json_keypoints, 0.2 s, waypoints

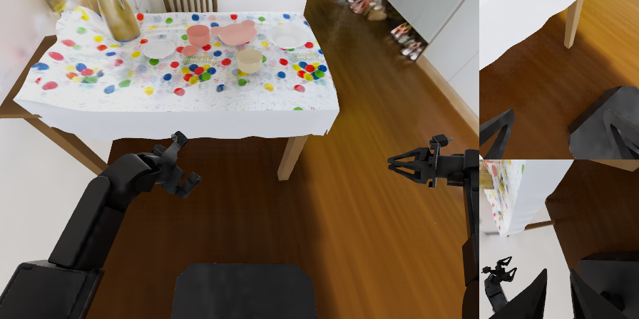R 511 -404 89, 40 71 -58, -29 -50 -81, 25. L 494 172 80, 46 -39 -79, -65 -76 0, 99. Base. Camera 219 23 605, 51 0 -86, 1 -100 0
{"right": {"points": [463.1, -488.7, 158.5, 518.0, -392.5, 107.1, 504.9, -415.0, 70.6]}, "left": {"points": [438.2, 219.3, 175.6, 455.2, 126.5, 80.5, 532.3, 217.6, 80.2]}, "base": [0.0, 0.0, 0.000]}

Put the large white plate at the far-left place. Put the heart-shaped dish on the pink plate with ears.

{"right": {"points": [463.0, -488.7, 158.4, 517.9, -392.5, 107.0, 504.7, -415.0, 70.5]}, "left": {"points": [438.3, 219.5, 175.5, 455.4, 126.7, 80.4, 532.3, 217.8, 80.0]}, "base": [9.8, 1.0, 0.000]}
